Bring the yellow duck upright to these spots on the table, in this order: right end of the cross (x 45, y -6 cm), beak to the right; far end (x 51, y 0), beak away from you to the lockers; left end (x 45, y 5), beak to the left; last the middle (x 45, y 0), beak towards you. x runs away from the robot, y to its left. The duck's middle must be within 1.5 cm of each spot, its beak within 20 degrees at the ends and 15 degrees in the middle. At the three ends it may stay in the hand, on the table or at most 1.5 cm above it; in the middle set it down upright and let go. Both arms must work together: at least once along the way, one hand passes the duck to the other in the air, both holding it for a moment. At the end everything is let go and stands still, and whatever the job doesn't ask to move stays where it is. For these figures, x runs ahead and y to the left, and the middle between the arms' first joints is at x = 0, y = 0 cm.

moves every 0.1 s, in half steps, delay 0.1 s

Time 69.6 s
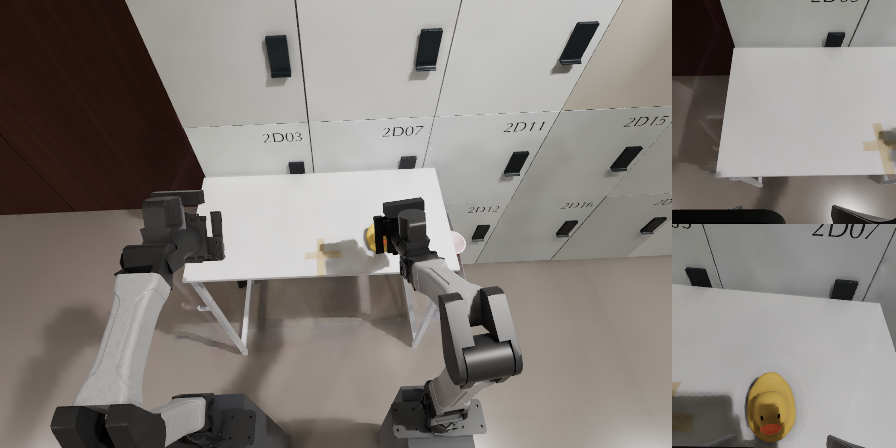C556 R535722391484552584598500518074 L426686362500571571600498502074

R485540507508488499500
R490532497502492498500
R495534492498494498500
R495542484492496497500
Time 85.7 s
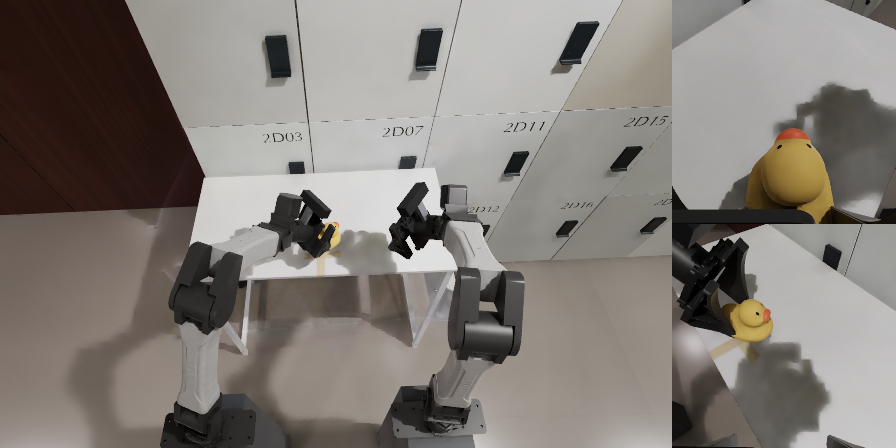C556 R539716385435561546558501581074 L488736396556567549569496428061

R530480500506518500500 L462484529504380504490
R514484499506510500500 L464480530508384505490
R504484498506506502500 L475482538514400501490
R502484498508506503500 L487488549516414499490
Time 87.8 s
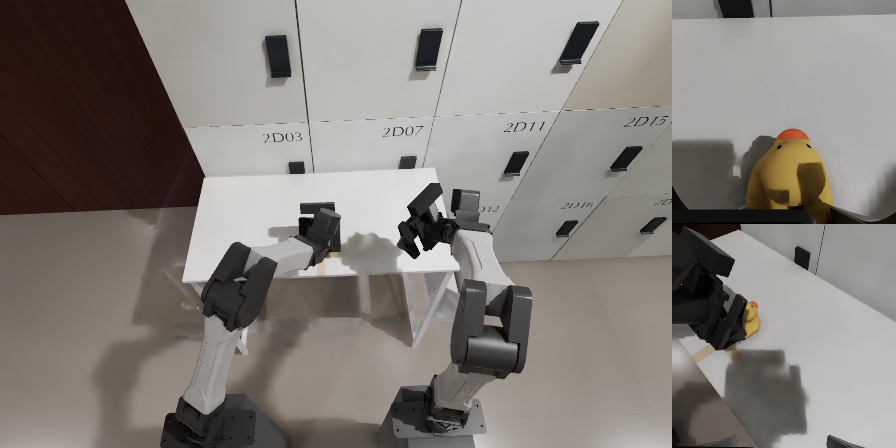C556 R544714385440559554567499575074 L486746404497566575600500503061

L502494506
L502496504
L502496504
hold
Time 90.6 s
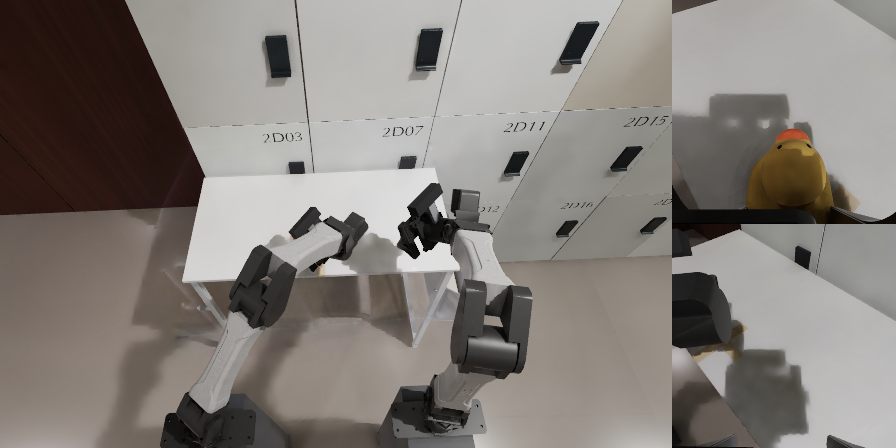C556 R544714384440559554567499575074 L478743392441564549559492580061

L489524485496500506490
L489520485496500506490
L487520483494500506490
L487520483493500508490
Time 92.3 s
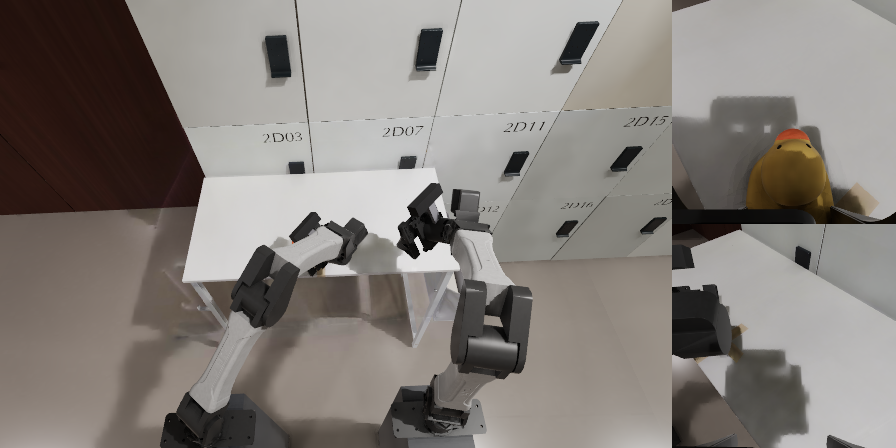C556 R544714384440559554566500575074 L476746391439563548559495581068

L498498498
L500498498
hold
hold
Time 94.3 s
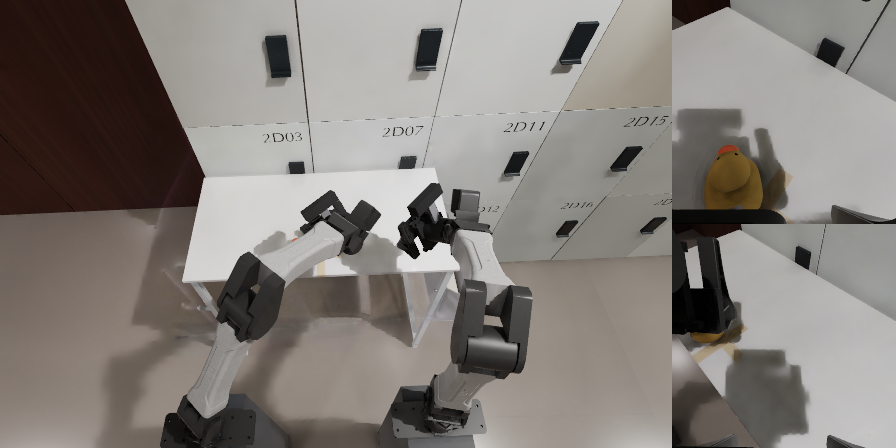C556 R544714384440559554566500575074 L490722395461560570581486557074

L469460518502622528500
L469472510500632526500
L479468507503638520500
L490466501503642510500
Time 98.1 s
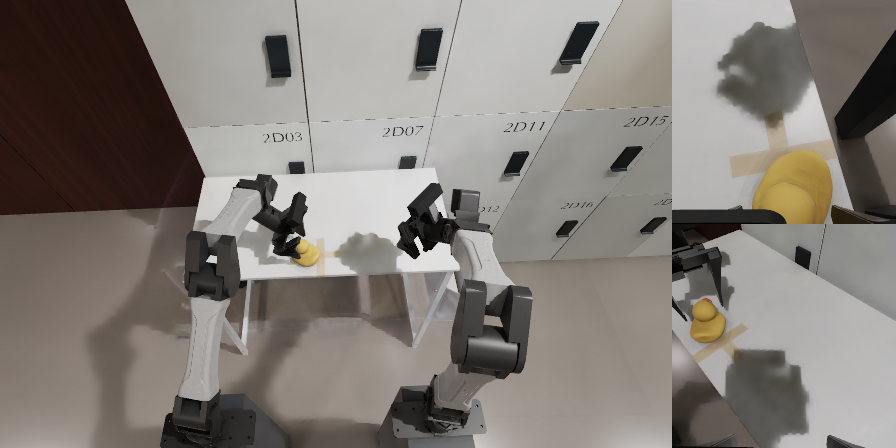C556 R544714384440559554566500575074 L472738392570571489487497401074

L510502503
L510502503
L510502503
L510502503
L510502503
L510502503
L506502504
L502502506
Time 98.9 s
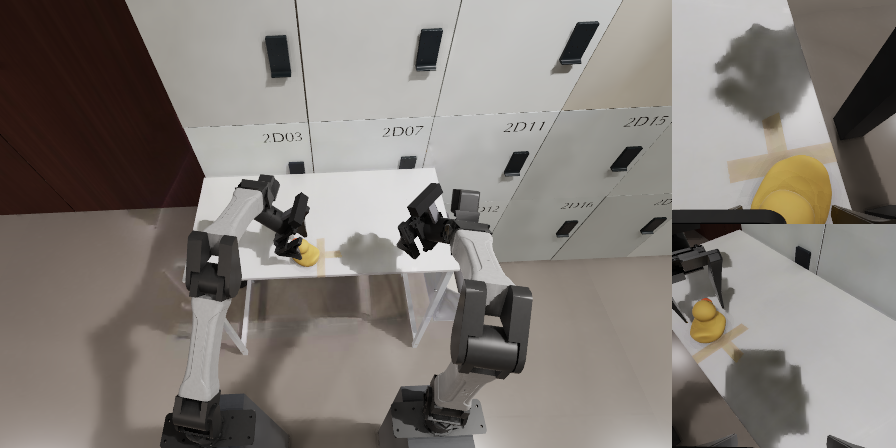C556 R544714384440559554566500575074 L474738392570571488486497401074

L498502506
L498502506
L496502504
L496502502
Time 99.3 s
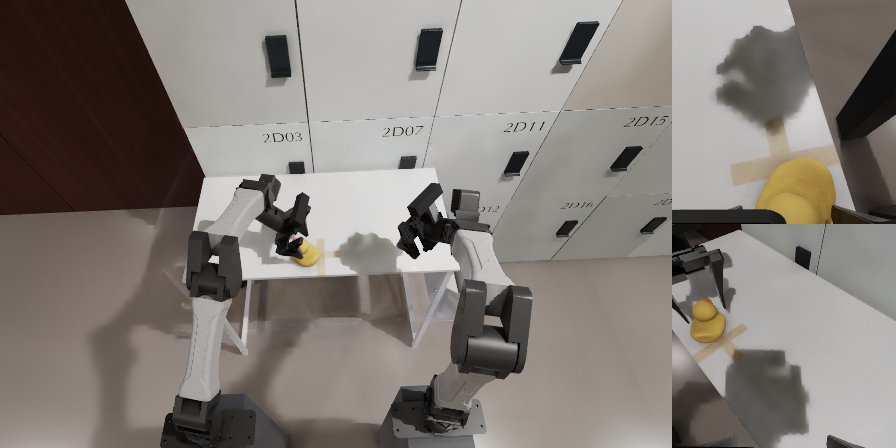C556 R544714384440559554566500575074 L474738393570571489485499401074

hold
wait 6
L498502500498500500460
L498502500498500500460
L498500500498500500460
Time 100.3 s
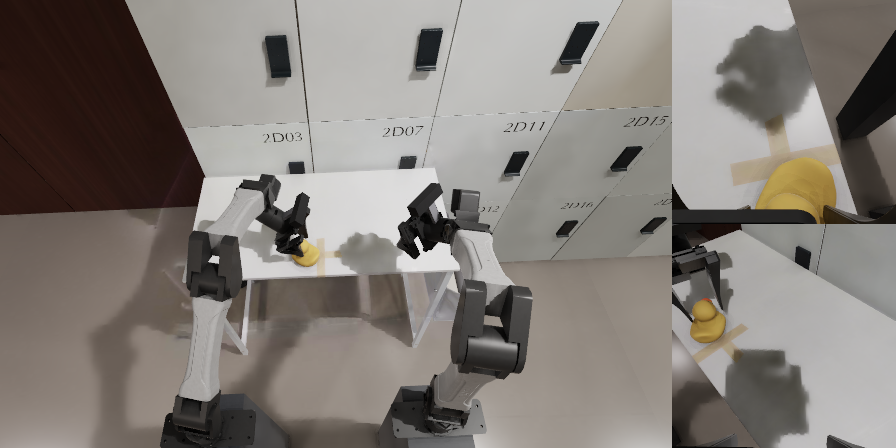C556 R544714384440559554566500575074 L474739393570571489485499401052

L500496498498500500460
L500496496498500500460
L500496496498500500460
L498496496498500500460
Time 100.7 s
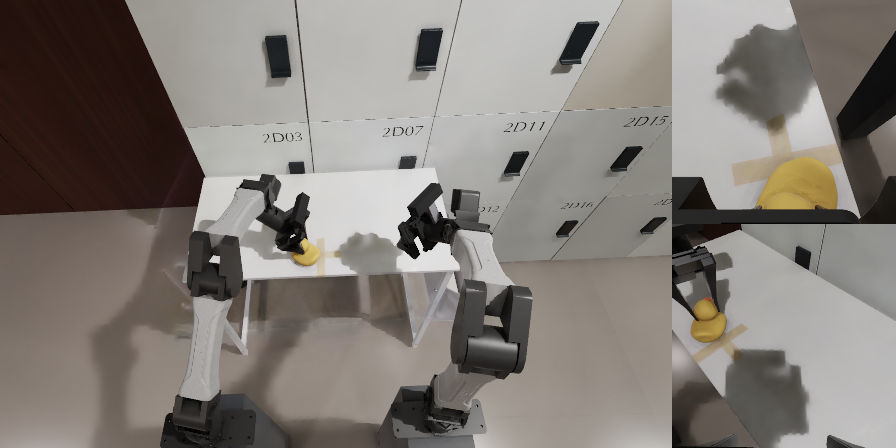C556 R544714384440559554566500575074 L474739393570571489485499401041

L500490496
L500484496
L503468508504500500490
L505454520510498499490
L507450543516490497490
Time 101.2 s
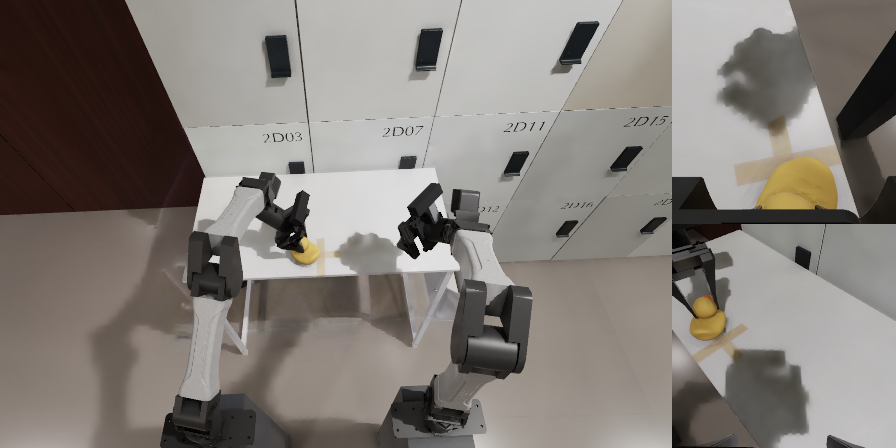C556 R544714384440559554566500575074 L474736394570571490485500401041

L506452557521480493490
L506454563523464492490
L505448571527452490490
L499442546521436489490
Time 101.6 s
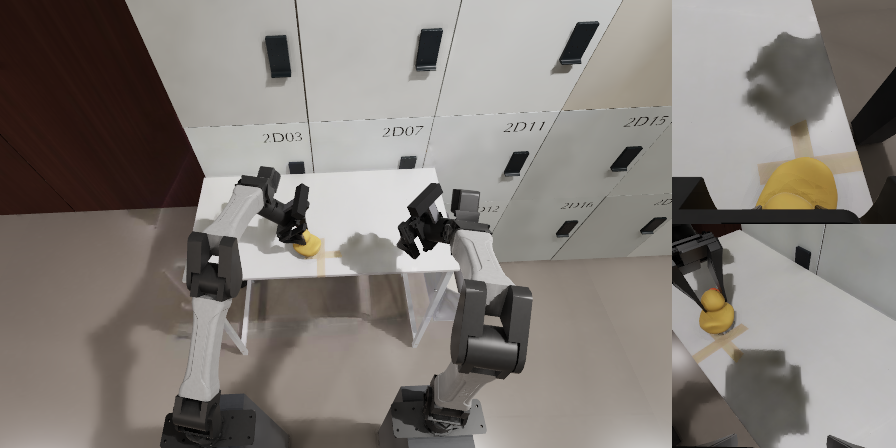C556 R544714384440559554566500575074 L475736398571570498495502400041

L495424540519426489490
L493424518515426491490
L493430508513428493490
L500448496508442495490
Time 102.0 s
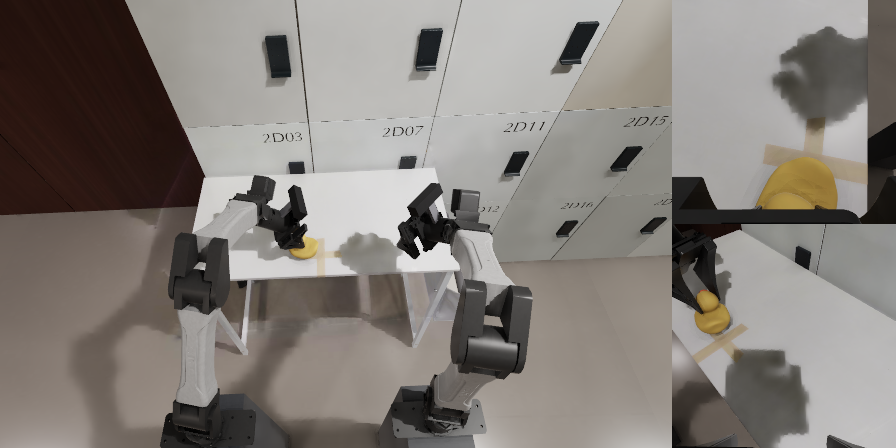C556 R544714384440559554566500575074 L472735397567572519528499404041

L505464488506454494490
L508472497510470495490
L506476502512480495490
L507472515518488495490
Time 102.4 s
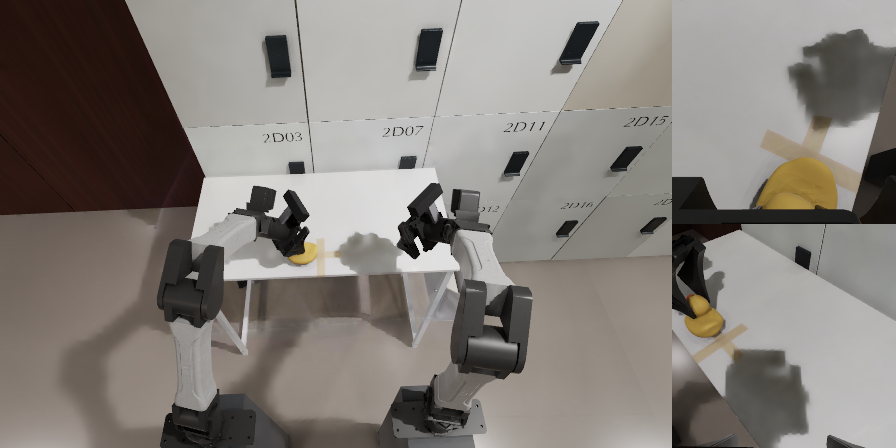C556 R544714384440559554566500575074 L471737392561574529548495412041

L510466523523494494490
L513464521522498496490
L513466517520500495490
L511470511518500495490
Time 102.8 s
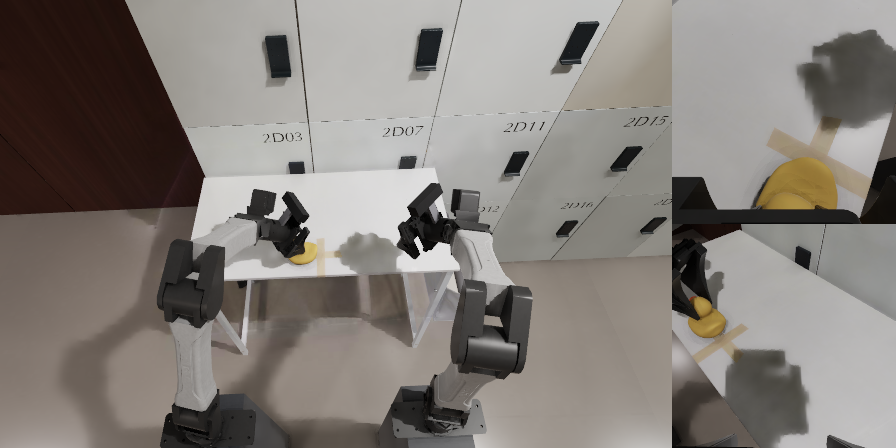C556 R544714384440559554566500575074 L471738394560573533551497414041

L510476507514500497490
L510476503512500497490
L510474505512500497490
L508480495508502497490
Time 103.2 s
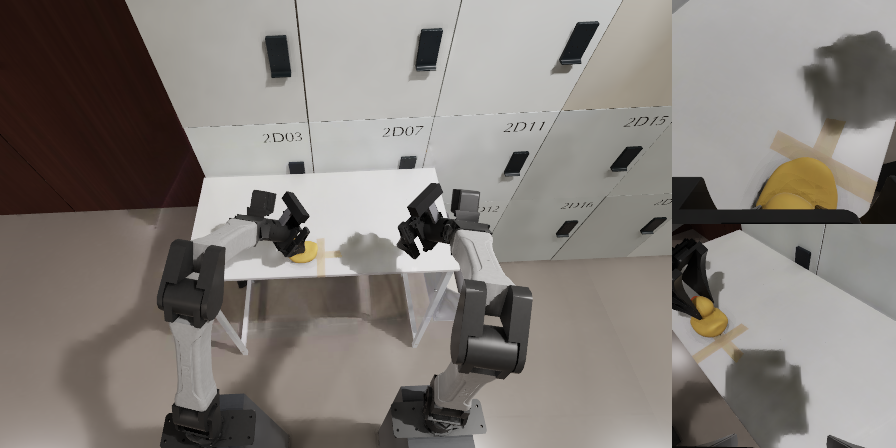C556 R544714384440559554566500575074 L471738395560572535552498415041

L507486484502502498490
L507486484
L507484486
L507484486
L507484486
L507482488
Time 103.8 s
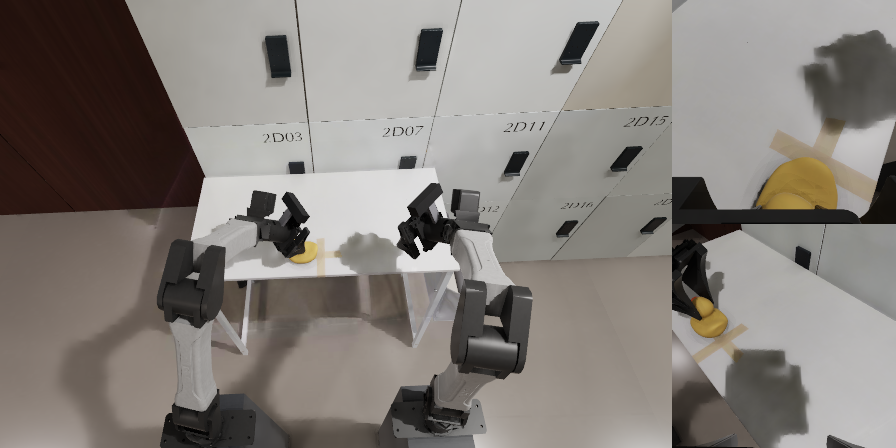C556 R544714384440559554566500575074 L471739394560572535552498415041

L507482492
L506482498
L504484504
L502488506
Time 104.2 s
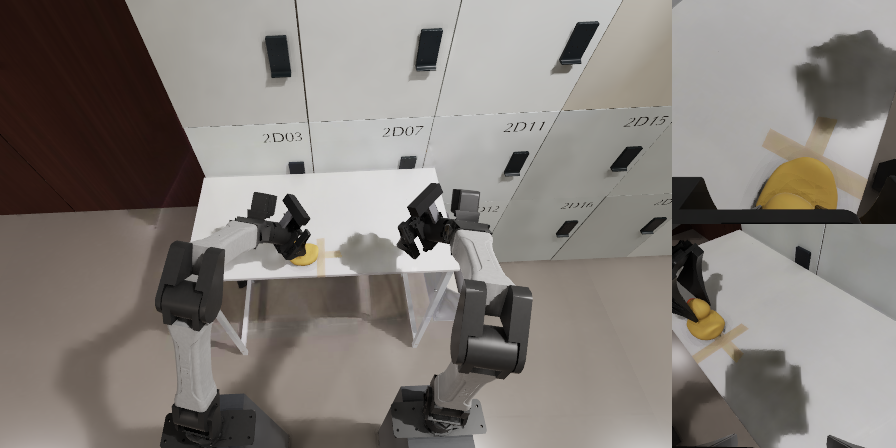C556 R544714384440559554566500575074 L472738392560572534551498414041

L500492504
L500496504
L500496504
L500496504
L500496504
L500496504
L500496504
L500496502
L500496504
L502496502
L502498502
hold
L500492502
L502484502
L501464508504498498490
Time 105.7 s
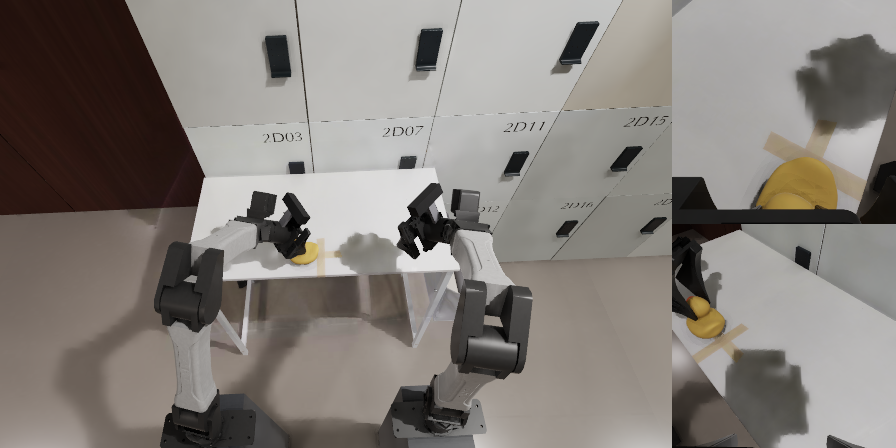C556 R544714384440559554566500575074 L472737393560572535551499414041

L503446514506496498490
L502442522506484498490
L504444528506472498490
L500462524502452500490
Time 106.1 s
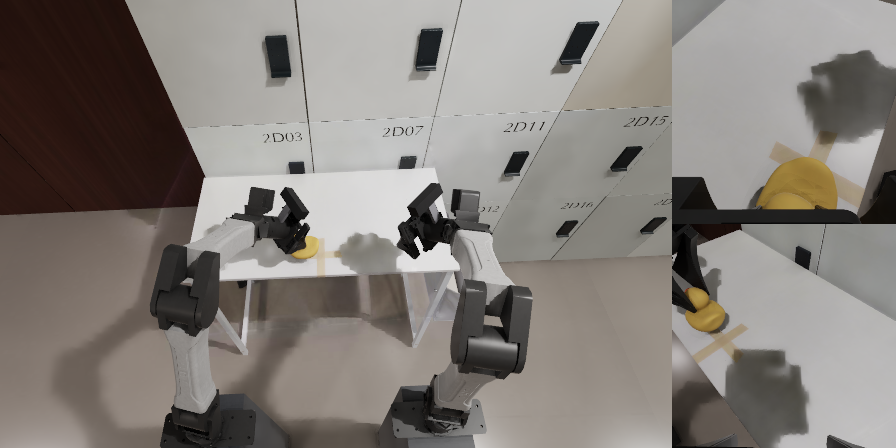C556 R544714384440559554566500575074 L473730394561569539554500416041

L503480520500436502490
L504500502496418504490
L499520482490406505490
L492534469485396507490
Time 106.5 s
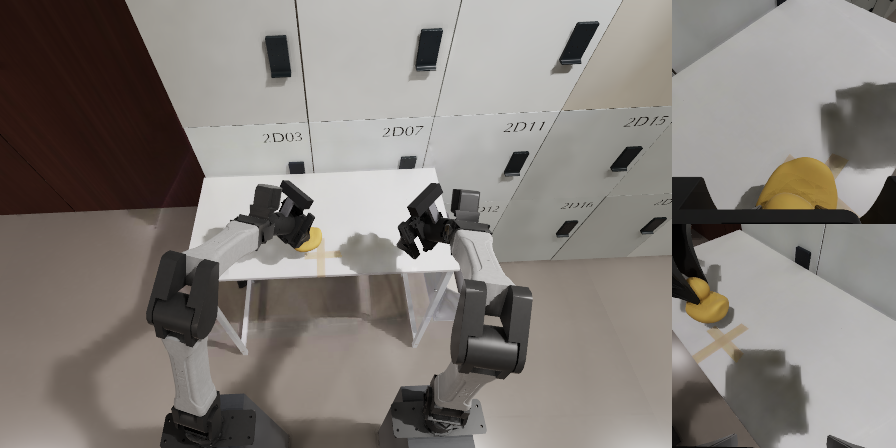C556 R544714384440559554566500575074 L475725395549569554574500433041

L484536469485390511490
L476532468487386515490
L471530462487384517490
L465530453484384523490
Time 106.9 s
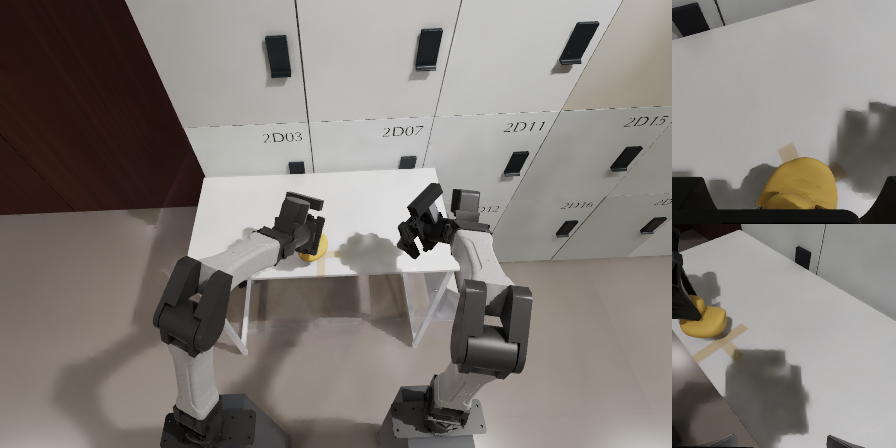C556 R544714384440559554566500575074 L479729390520574564596499472041

L463526453486386527490
L474526470490394525490
L480536475490402525490
L487542489492420522490
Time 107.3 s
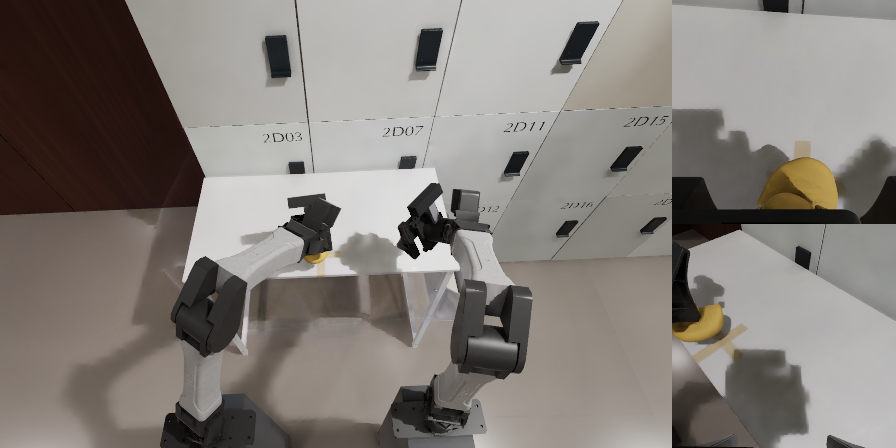C556 R544714384440559554566500575074 L482725388487575564598500521041

L494540500497434518490
L495546508501454514490
L499552514503468512490
L492566503499480514490
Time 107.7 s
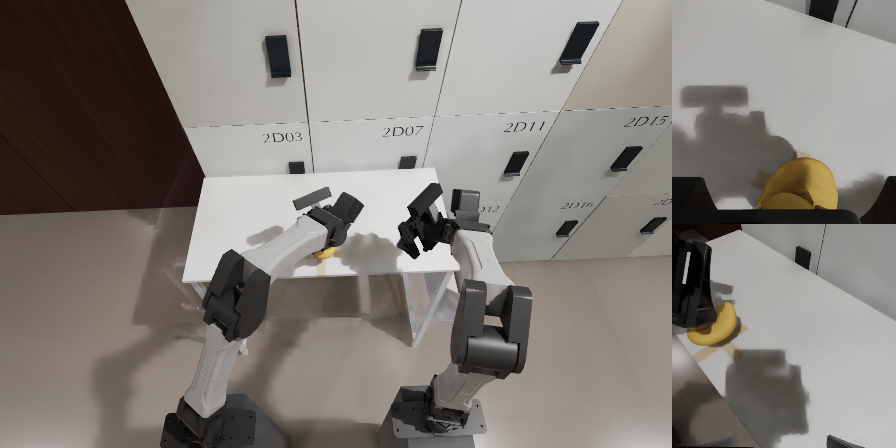C556 R544714384440559554566500575074 L486726392470574560588497548041

L488574497495488518490
L484572493493494518490
L486566493493496518490
L486562493495496516490
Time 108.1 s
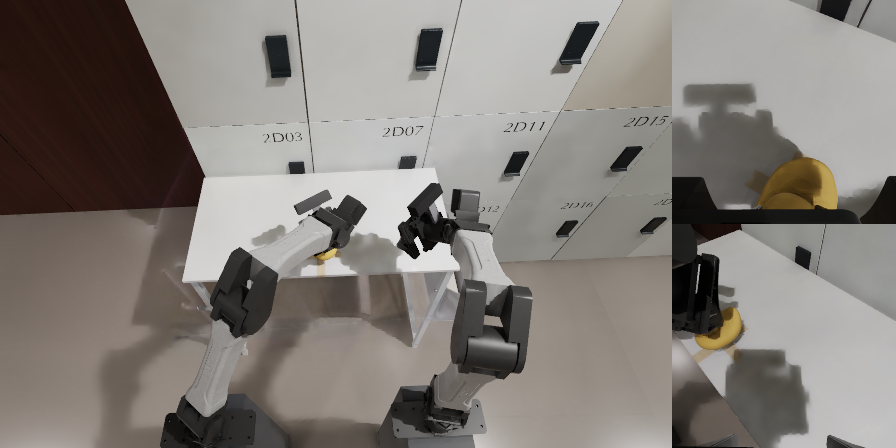C556 R544714384440559554566500575074 L487730393467574559585497553041

L486564493495498516490
L486564493495498516490
L487564491493498518490
L487560491493498518490
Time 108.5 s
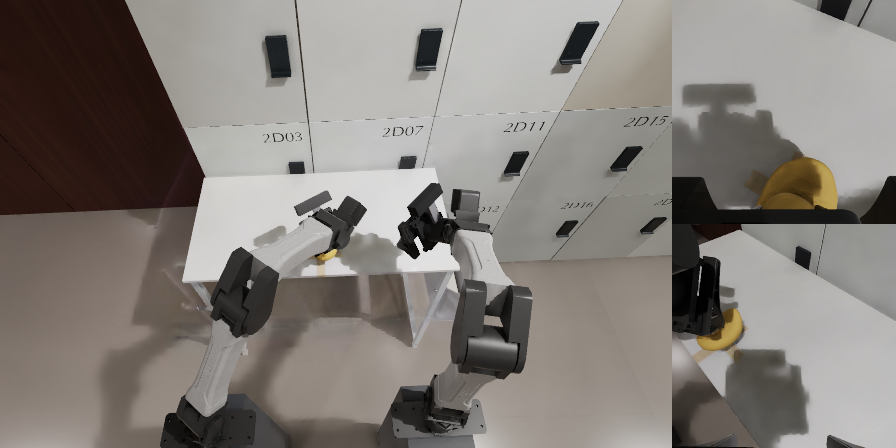C556 R544714384440559554566500575074 L487731393467574559585496553041

L487560491493498518490
L486556493495498518490
L486552493495498518490
L488548493495498514490
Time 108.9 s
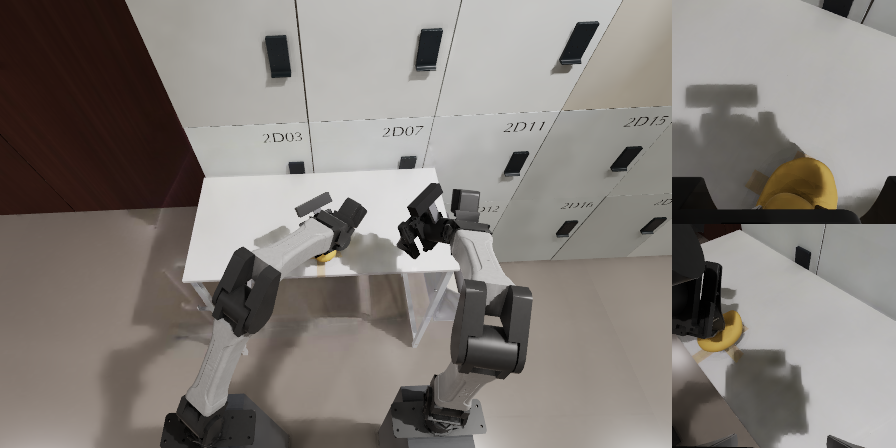C556 R544714384440559554566500575074 L486733393465573558585498553041

L490532493495498510490
L494510498
L496498500
L496498500
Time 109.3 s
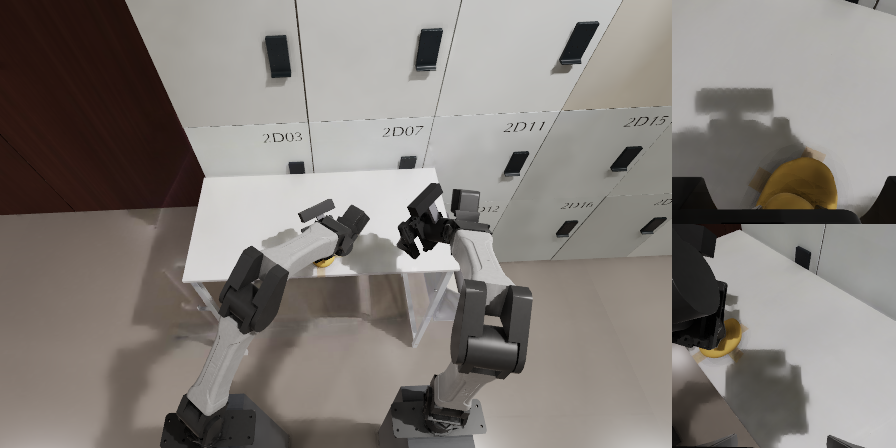C556 R544714384440559554566500575074 L485738392461573557584503554041

hold
hold
L498500498498500500535
L498500498498500500535
L498500498498500500533
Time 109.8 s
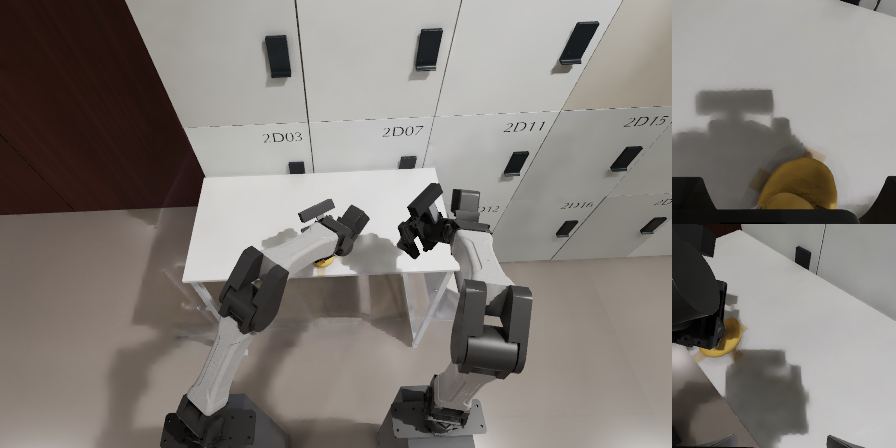C556 R544714384440559554566500575074 L485738392461572557584503554051

L498500498498500500513
hold
hold
hold
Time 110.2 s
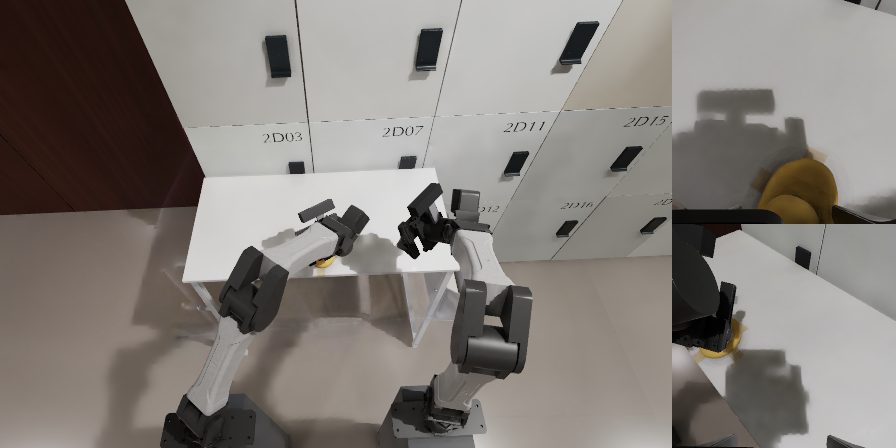C556 R544714384440559554566500575074 L485738392460572556584504554075

hold
L502492498502502498500
L504484496
L509462491504504494500
L511442487509504493500
L516410477513508489500
L522378469517510485500
L522368469521510483500
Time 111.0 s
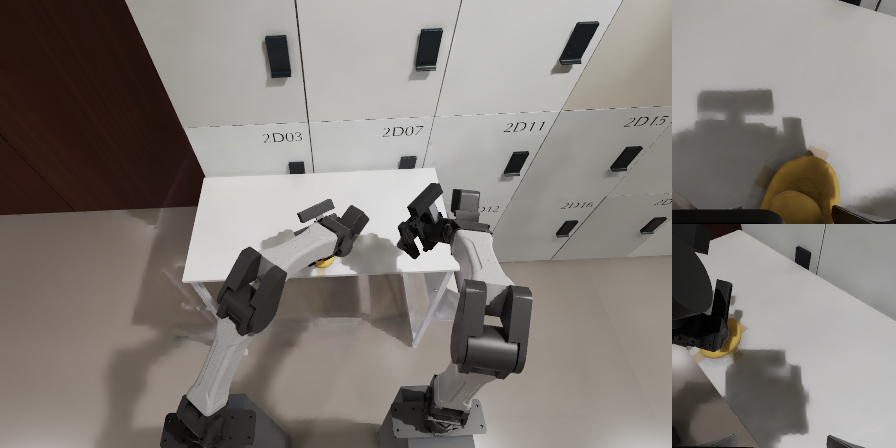C556 R544714384440559554566500575074 L485735390461572557585503553075

L520374473521508483500
L490410471513504489500
L466442474506498494500
L434468473500492500500
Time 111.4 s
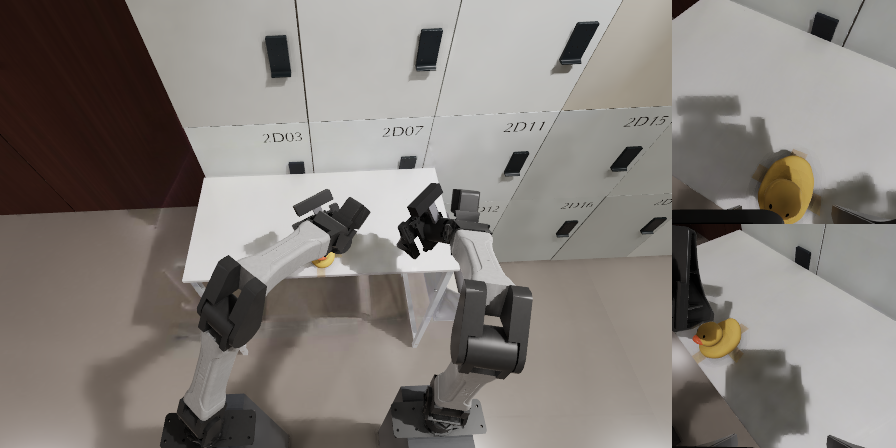C556 R544714384440559554566500575074 L487719387468569565586493551075

L416478474498488500500
L403478479498486500500
L409472482500486500500
L437470486502490498500
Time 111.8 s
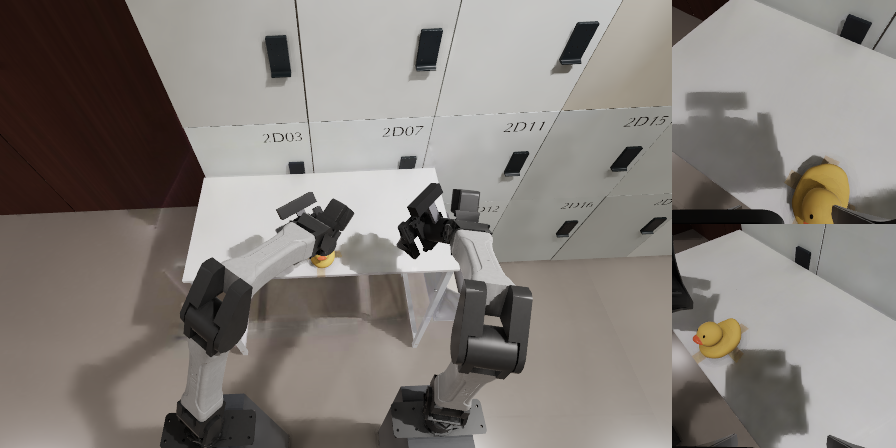C556 R544714384440559554566500575074 L475719384462571560583497556075

L461472485504494496500
L479476485
L487478485
L493478487
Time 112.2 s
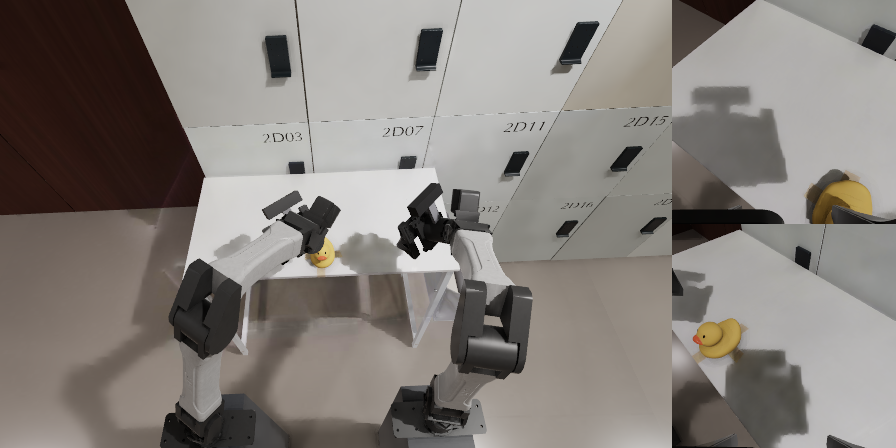C556 R544714384440559554566500575074 L469718384459571558580497560075

L493476489
L495476490
L495476490504502496500
L498476494504502496500
L500484498
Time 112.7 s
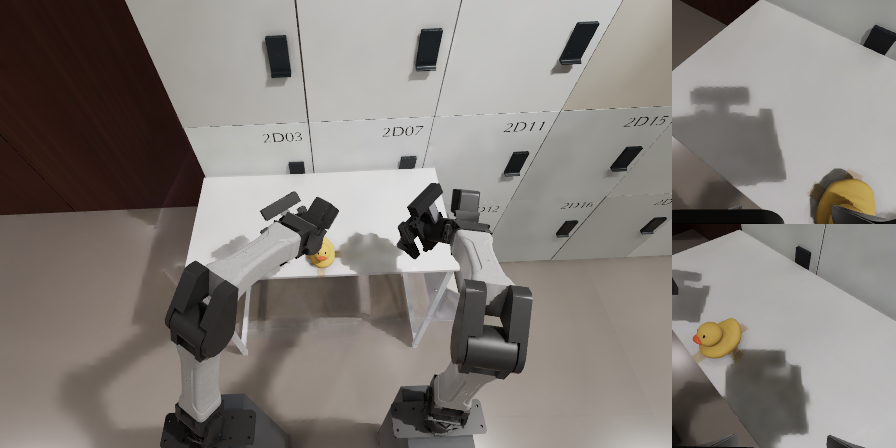C556 R544714384440559554566500575074 L468717382460570558580496560075

L502496500
L502504500
L502508500
L502506500
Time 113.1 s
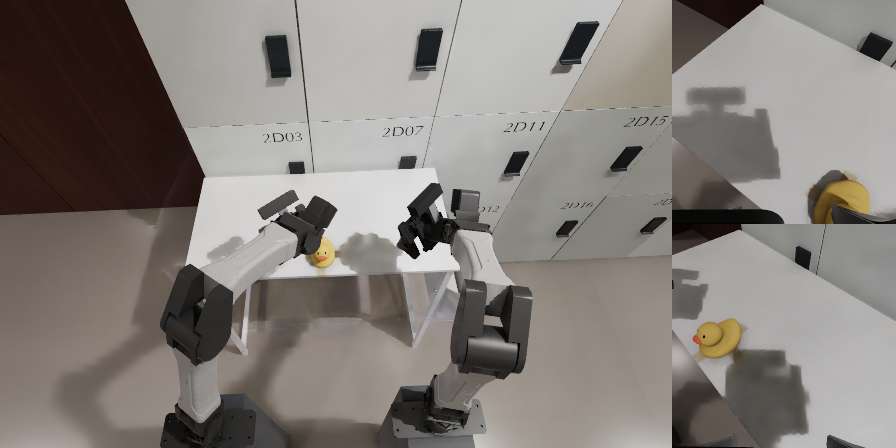C556 R544714384440559554566500575074 L468715382460570559580495560075

L502504500
L504502502
L504502504
L504502504
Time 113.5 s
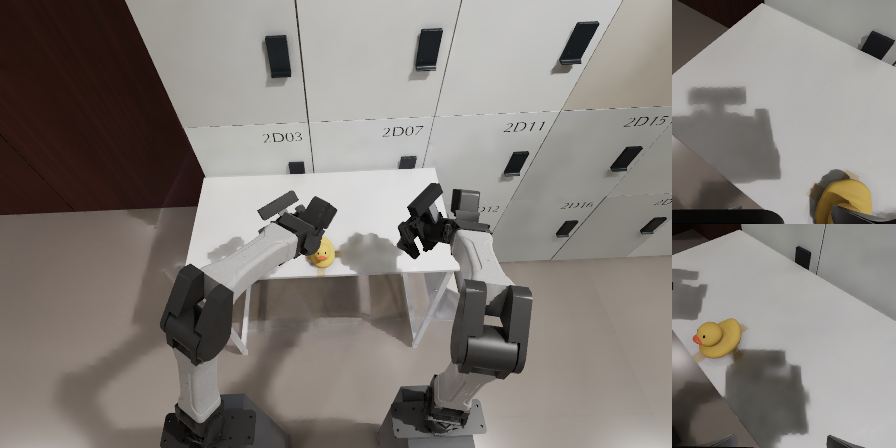C556 R544714384440559554566500575074 L468715382460570559580495560075

L504500504
L504500502
L504500502
hold
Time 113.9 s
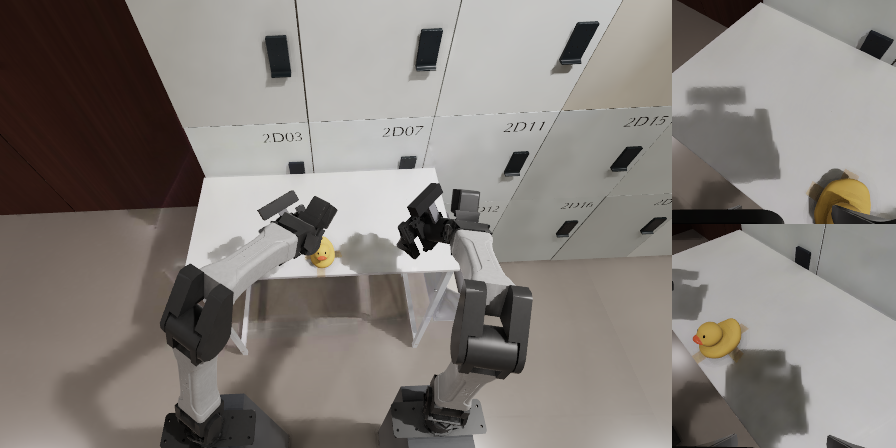C556 R544714384440559554566500575074 L468715382461570559580495559075

hold
hold
hold
hold
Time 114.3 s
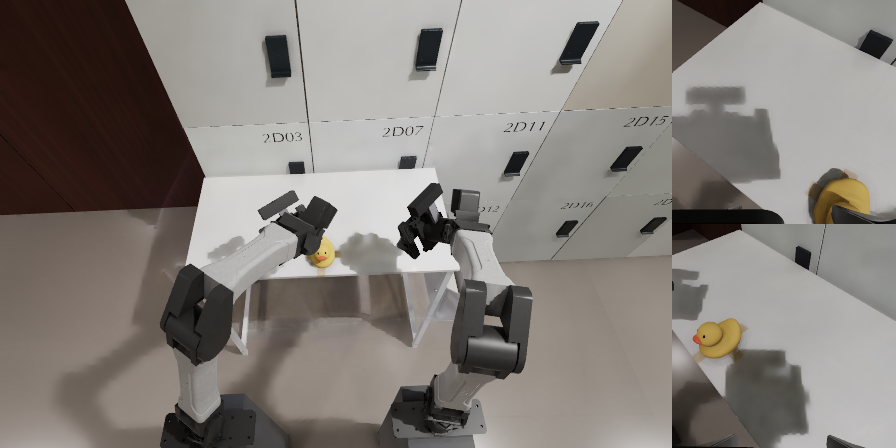C556 R544714384440559554566500575074 L468715382461570559580495559075

hold
hold
hold
hold
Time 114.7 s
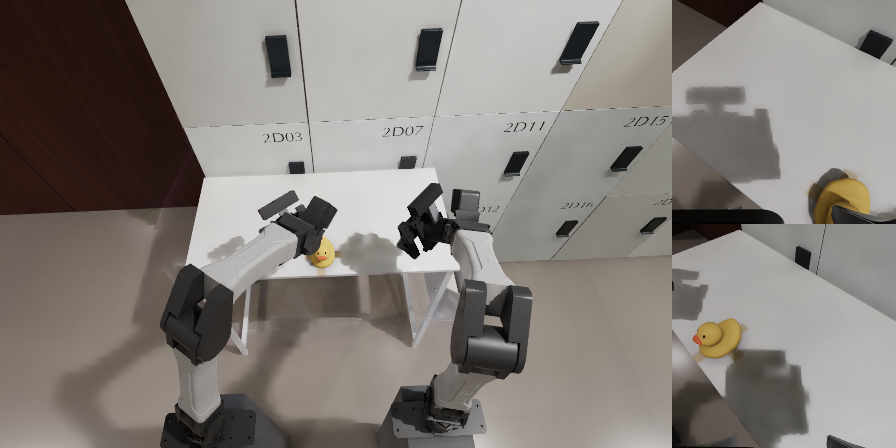C556 R544714384440559554566500575074 L468715382461570559580495559075

done
